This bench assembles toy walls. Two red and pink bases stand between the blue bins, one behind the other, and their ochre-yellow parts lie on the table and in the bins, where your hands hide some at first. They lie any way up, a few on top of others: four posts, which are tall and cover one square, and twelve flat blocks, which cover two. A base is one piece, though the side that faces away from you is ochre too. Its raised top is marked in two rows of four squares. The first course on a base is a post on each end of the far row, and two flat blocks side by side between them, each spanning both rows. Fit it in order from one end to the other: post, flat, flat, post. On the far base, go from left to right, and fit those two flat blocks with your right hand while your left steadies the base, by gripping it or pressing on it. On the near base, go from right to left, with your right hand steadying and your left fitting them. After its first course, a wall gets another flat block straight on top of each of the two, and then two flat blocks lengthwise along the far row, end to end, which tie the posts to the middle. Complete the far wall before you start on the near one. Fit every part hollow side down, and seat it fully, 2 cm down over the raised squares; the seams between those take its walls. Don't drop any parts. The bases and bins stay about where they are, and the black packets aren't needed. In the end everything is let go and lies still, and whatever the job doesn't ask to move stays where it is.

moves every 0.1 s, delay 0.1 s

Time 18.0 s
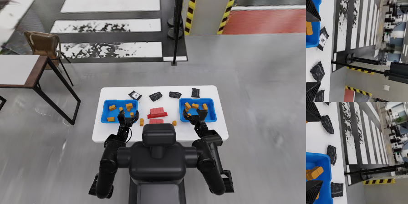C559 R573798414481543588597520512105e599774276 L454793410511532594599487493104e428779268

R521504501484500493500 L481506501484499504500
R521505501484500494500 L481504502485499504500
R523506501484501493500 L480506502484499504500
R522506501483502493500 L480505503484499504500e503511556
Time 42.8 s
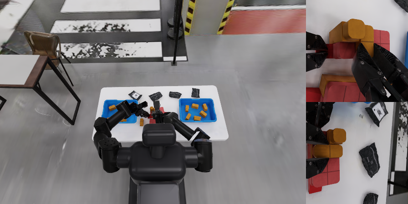C559 R504838427490577563599500516029e577776337 L488853424556582509515501401004e421760348

R499499500501500500505 L496504498
L496504498
L496504498
R499498501 L496504498
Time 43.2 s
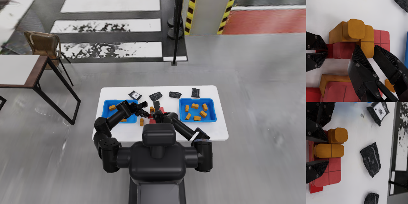C559 R504839427490577563599500516037e577776337 L488853424556582509515501401004e421760348

L496504498
R500492501 L496504498
R501485501 L496504498
R515485504499501501500 L496504498
R530487508 L496504498
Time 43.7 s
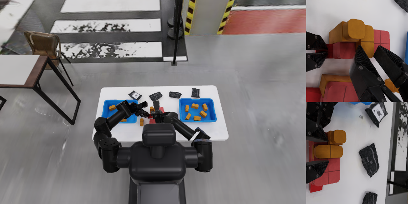C559 R505835427489577563599500516037e578776337 L488853424556582509515501401004e421760348

R531491508499502500500 L496504498
R529496507498503500540 L496504498
R532499507498504500540 L496504498
R539500509498504500531 L496504498
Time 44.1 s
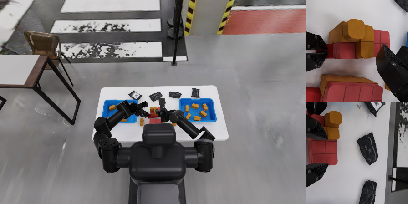C559 R519833430492578562599501512065e585774337 L488853424556582509515501401004e421760348

R525500505499502500513 L496504498
R525501505498503500500 L496504498
R529503505497504500500 L496504498
R539503508497506500500 L496504498
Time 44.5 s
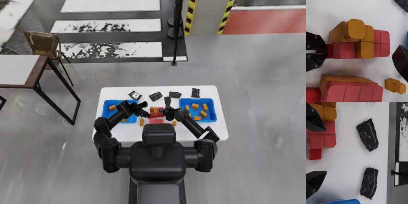C559 R530833432495580560600501508077e591772336 L488853424556582509515501401004e421760348

R526502505498504500500 L496504498
R526502505498504500500 L496504498
R531504505496505500500 L496504498
R541503508496506500500 L496504498
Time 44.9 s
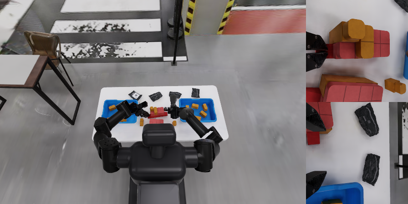C559 R541835434498582557600502501077e595770336 L488853424556582509515501401004e421760348

R527501506498504500500 L496504498
R527501506498504500500 L496504498
R530503506496505500500 L496504498
R540502509496506499500 L496504498
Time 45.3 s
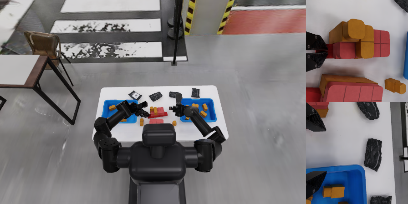C559 R551836436501584554600502496077e598768336 L488853424556582509515501401004e421760348

R526500506498504500500 L496504498
R526501505498504500500 L496504498
R531502506497505501500 L496504498
R540502508497506500500 L496504498
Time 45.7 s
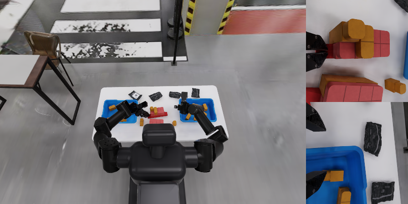C559 R563837438504587550599501490077e600765338 L488853424556582509515501401004e421760348

R527500506498504500500 L496504498
R525501505498504500500 L496504498
R531502506497504501500 L496504498
R539502508497505500500 L496504498
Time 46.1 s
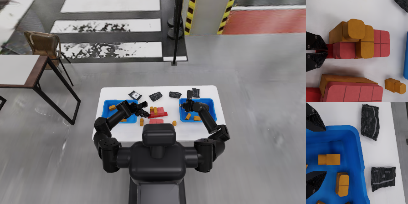C559 R574838440506588546599501484077e602763339 L488853424556582509515501401004e421760348

R527500506498504500500e500496505 L496504498
R522501505498503500500 L496504498
R521502505498503501500 L496504498
R524502505 L496504498
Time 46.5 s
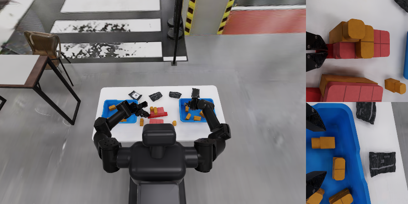C559 R585839443508590543598501479077e603760341 L488853424556582509515501401004e421760348

R520501505 L496504498
R517502503499502499500 L496504498
R512502502 L496504498
R509502502 L496504498
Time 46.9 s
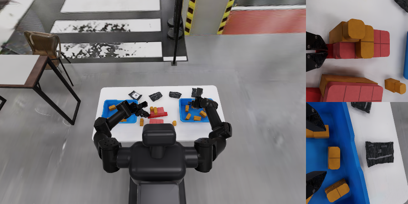C559 R593839444510590542597500477077e604758343 L488853424556582509515501401004e421760348

R506504502 L496504498
R506505502 L496504498
R506505502 L496504498
R505504503499501500500 L496504498
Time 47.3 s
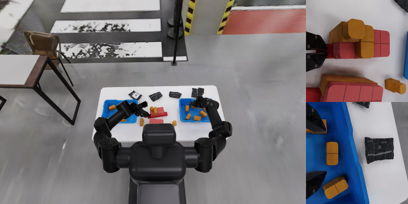C559 R596841445510590542597500477077e604757344 L488853424556582509515501401004e421760348

R503503503 L496504498
R500501502 L496504498
L496504498
L496504498
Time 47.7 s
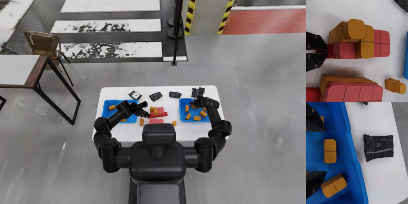C559 R597842446511591541597500475077e603756346 L488853424556582509515501401004e421760348

L496504498
L496504498
L496504498
L496504498
L496504498
R501507504 L496504498
R502515507 L496504498
R503521510 L496504498
R504524511 L496504498
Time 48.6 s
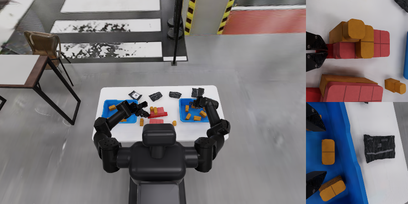C559 R597846448510591541597500476077e600756348 L488853424556582509515501401004e421760348

R504519509 L496504498
R503514506 L496504498
R503506504500500500460 L496504498
R501502501500500500460 L496504498
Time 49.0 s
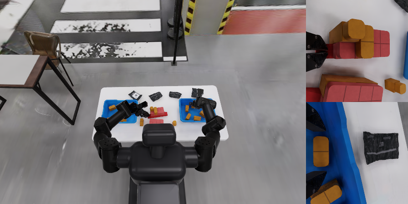C559 R598853451510591541597500476070e593755354 L488853424556582509515501401004e421760348

R502499501500500500460 L496504498
R501500500500500500460 L496504498
R501500500501500500460 L496504498
R500500500500500500460 L496504498
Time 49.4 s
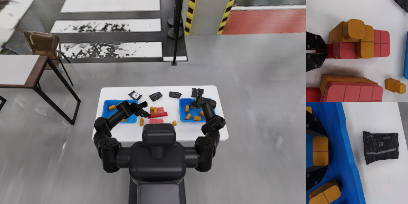C559 R598853451510591541597500477057e593754354 L488853424556582509515501401004e421760348

R501493500 L496504498
R501486500 L496504498
R499469502501498500490 L496504498
R498459500501495500490 L496504498
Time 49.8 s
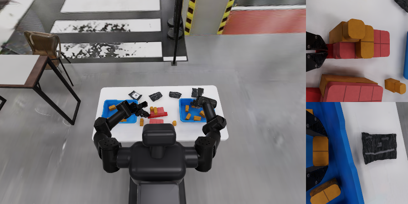C559 R598848451510591540597499477057e596753353 L488853424556582509515501401004e421760348

R487458500502488501490 L496504498
R476463498501482501490 L496504498
R469475494500480500490 L496504498
R467483495501480500490 L496504498
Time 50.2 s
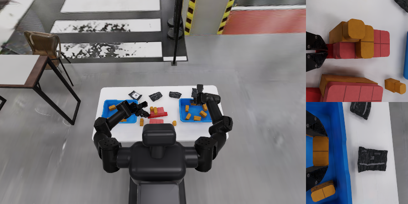C559 R590833450500591542600501498057e604750350 L488853424556582509515501401004e421760348

R468492494501480499490 L496504498
R470495494500480499490 L496504498
R470497493500480500490 L496504498
R472497494501481499490e501497502 L496504498
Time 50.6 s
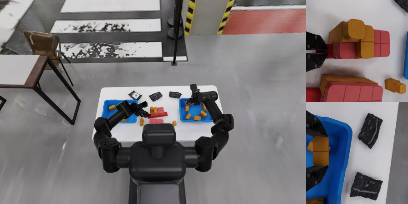C559 R577831447488591540596501527057e606748350 L488853424556582509515501401004e421760348

R473498494501481499490 L496504498
R470498493500480500490 L496504498
R473498494500480500490 L496504498
R474498495500481499490 L496504498
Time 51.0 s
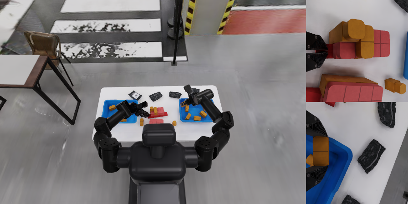C559 R566831444477591536585501552057e606746352 L488853424556582509515501401004e421760348

R475498495501481499490 L496504498
R473498494501480500490 L496504498
R473498493500480500490 L496504498
R474498494500480499490 L496504498
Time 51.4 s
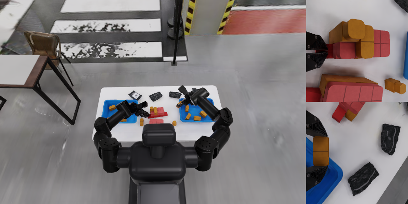C559 R556830442469591528568500573057e605743354 L488853424556582509515501401004e421760348

R472498495500480500490 L496504498
R472499494500480500490 L496504498
R473500493500481500490 L496504498
R472499493500481500490 L496504498
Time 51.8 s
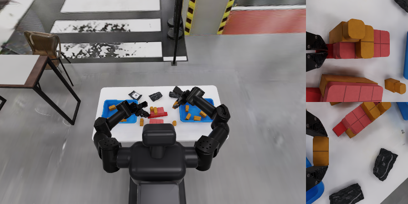C559 R546829440463591520548501588057e602740358 L488853424556582509515501401004e421760348

R471499493501481500490 L496504498
R471499494501481500490 L496504498
R469499492500480500490 L496504498
R468499493500480499490 L496504498
